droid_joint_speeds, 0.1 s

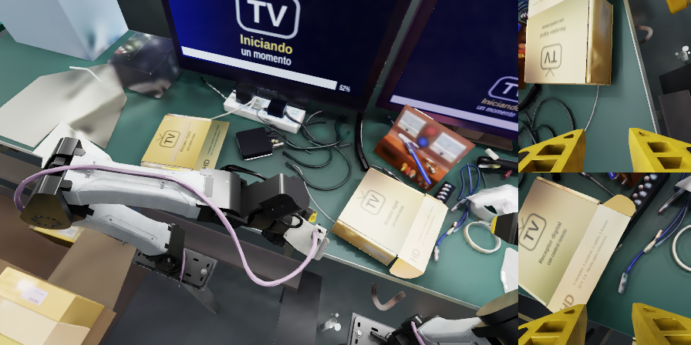R joints -42 85 77 -76 -34 -50, 261 -392 209, 43 37 -82, 24 -93 -29, 30. L joints -68 66 47 -28 -7 45, 140 -13 176, 37 -58 -73, -82 16 -54, 29. Camera -123 -3 750, 52 20 -83, 35 -94 0

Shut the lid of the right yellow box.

[0.00, 0.00, 0.00, 0.00, 0.00, 0.00, 0.68, -0.01, -0.05, -0.05, 0.06, -0.03, 0.02, 0.68]
